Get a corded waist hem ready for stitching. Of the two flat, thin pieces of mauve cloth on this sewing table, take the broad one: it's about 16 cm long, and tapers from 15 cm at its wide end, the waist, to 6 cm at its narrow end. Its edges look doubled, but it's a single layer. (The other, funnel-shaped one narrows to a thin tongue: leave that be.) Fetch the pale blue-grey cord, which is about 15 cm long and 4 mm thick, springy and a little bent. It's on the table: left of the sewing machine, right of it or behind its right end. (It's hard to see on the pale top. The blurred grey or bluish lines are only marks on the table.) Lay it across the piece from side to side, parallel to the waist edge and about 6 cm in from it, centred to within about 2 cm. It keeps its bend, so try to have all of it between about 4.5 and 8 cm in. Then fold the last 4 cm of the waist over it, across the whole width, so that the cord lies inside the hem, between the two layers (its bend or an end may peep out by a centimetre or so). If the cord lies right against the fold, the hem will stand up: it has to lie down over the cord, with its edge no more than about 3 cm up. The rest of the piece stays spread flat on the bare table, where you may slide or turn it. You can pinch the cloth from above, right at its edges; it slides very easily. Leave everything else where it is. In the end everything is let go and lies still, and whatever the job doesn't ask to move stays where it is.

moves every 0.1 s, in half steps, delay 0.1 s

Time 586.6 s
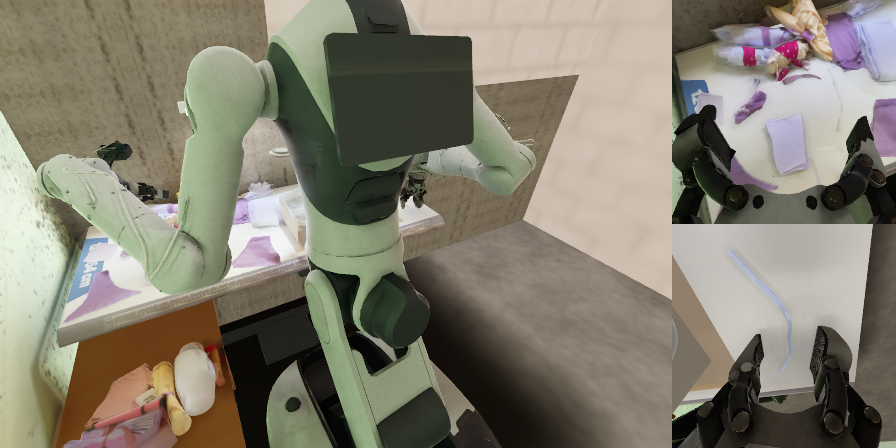C533 R574657519495598519597500525053e610580438 L368604444492559580599497512121e438587355

R499494502
hold
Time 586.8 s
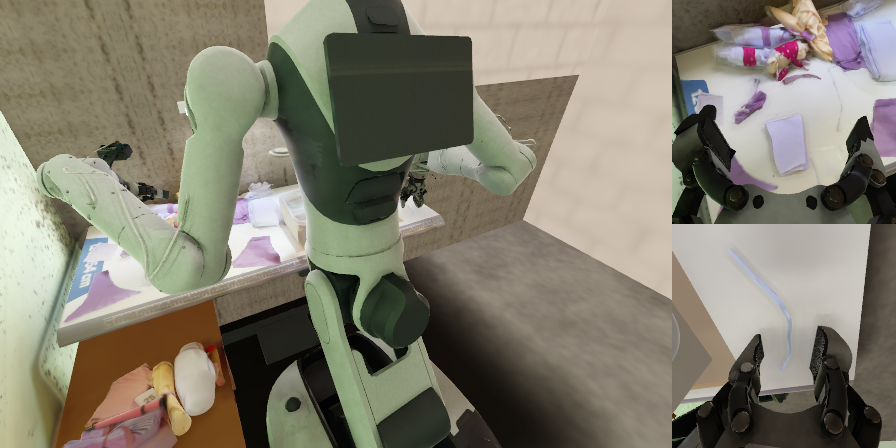C533 R574656519495598519597500525053e610580438 L368604444492559580599497512121e438587355

hold
R502498501492500497500
R502498501483502496500
